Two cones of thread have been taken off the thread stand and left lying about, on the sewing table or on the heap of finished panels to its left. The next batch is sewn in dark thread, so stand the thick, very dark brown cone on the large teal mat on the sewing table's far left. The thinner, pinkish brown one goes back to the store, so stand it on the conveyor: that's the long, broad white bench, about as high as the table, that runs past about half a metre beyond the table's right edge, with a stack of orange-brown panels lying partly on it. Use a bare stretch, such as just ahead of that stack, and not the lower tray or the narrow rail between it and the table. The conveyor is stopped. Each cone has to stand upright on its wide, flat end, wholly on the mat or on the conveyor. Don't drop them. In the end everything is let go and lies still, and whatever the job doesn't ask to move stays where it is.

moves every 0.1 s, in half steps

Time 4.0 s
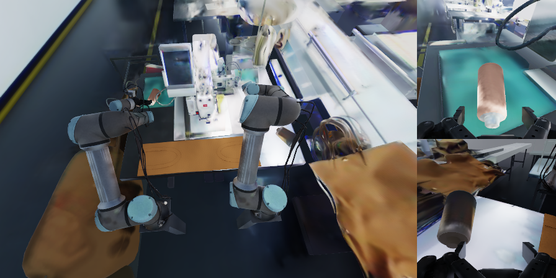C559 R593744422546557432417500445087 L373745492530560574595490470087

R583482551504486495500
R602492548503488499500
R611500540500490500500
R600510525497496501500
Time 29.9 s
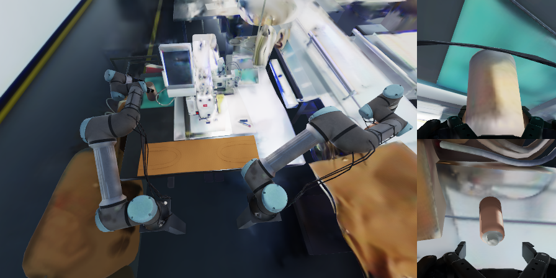C559 R775728428556582510482500598087 L382735514558571540443500582078

L501542498
L501534498
L501524498
L501516498
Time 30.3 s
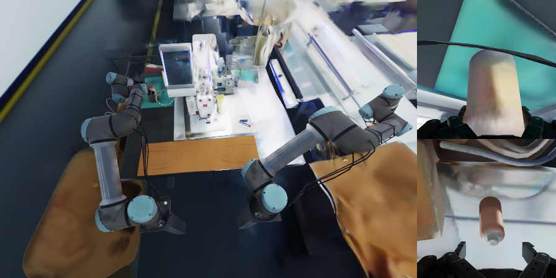C559 R775728428556582510482500598087 L382739514558571540443500582078

L501510498500500500514
L501508498500500500509
L501506498500500500509
L500502500500500500509
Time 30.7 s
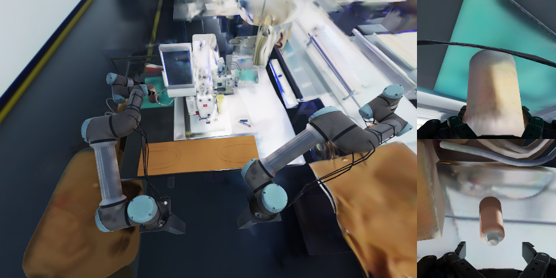C559 R775728428556582510482500598087 L382740513558571540443500582083

L486486491500500500509
L474470484
L453442467
L434412455
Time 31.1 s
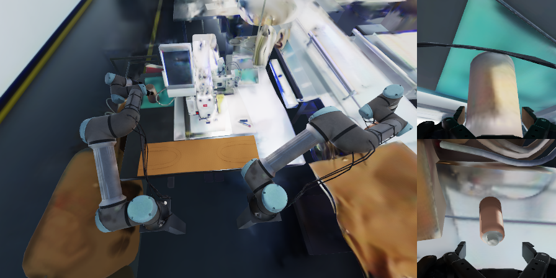C559 R775728428556582510482500598087 L379738512558571540443500582087

L424390447
L418376445
L439382457
L463390473
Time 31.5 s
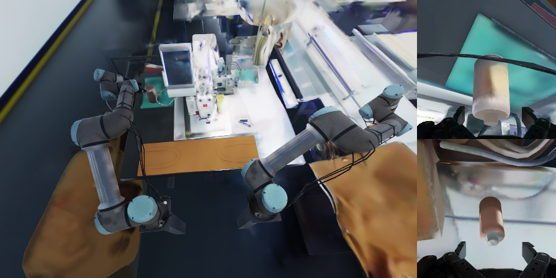C559 R775728428556582510482500598087 L371727506558571540443500582087

L480416486
L491442495
L496464499
L498476499
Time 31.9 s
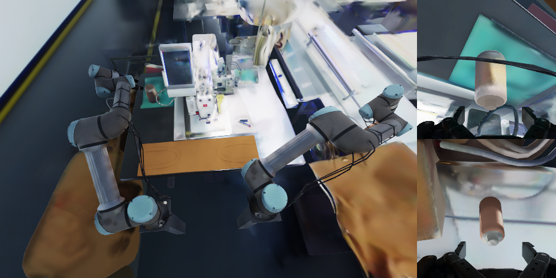C559 R775728428556582510482500598087 L369719504558571540443500582087

L498484499
L498486499
L500490500
L500492500
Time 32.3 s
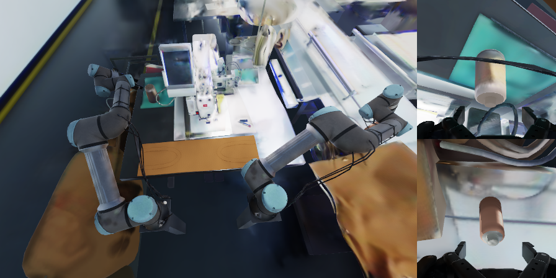C559 R775728428556582510482500598087 L369717504558571540443500582087

hold
hold
hold
hold
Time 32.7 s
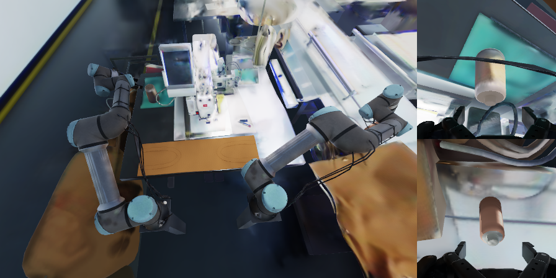C559 R775728428556582510482500598087 L369716504558570540443500582087

hold
hold
hold
hold
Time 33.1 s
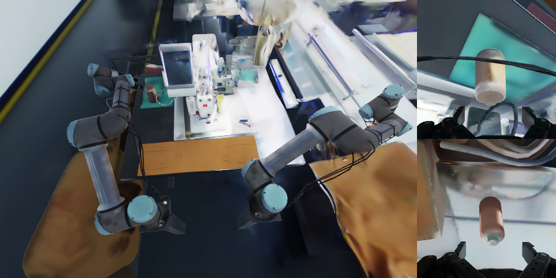C559 R775728428556582510482500598087 L369716504558570540443500582087

hold
hold
hold
hold
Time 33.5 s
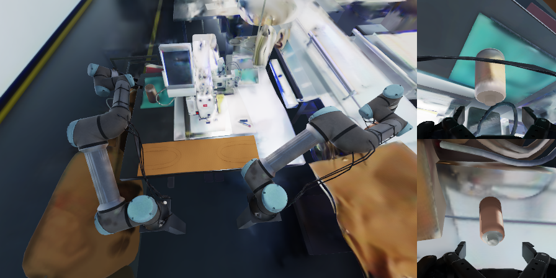C559 R775728428556582510482500598087 L369716504558570540443500582087

hold
hold
hold
